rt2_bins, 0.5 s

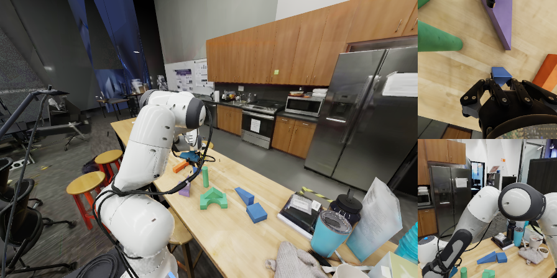R 550 206 39, -2 -1 -100, -7 100 -1, 36. Camera -103 -315 688, 77 47 -44, 50 -86 -5

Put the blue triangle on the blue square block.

0 128 128 157 127 127 128 253
